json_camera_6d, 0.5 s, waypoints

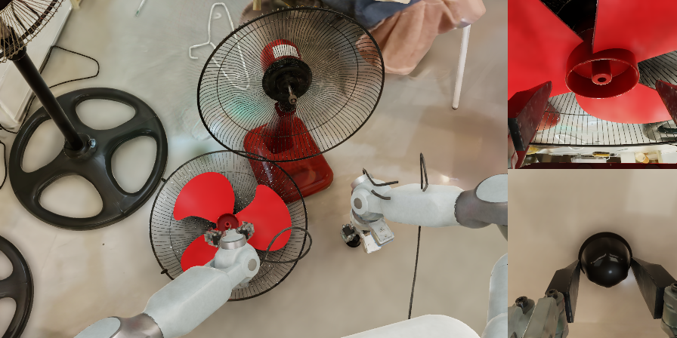R 285 198 1463, 1 42 91, -91 38 -17, 45. L -73 159 1417, -11 -17 98, -98 18 -8, 86. Camera 1433, 0 -41 -91
{"right": {"position": [0.285, 0.198, 1.463], "rotation": [0.411, 0.824, -0.390, -0.912, 0.376, -0.166], "gripper": 0.045}, "left": {"position": [-0.073, 0.159, 1.417], "rotation": [0.164, 0.968, 0.188, -0.980, 0.182, -0.083], "gripper": 0.086}}

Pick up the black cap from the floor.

{"right": {"position": [0.244, 0.110, 1.320], "rotation": [0.493, 0.847, -0.198, -0.870, 0.484, -0.095], "gripper": 0.000}, "left": {"position": [-0.069, 0.121, 1.285], "rotation": [0.150, 0.965, 0.213, -0.985, 0.165, -0.058], "gripper": 0.086}}
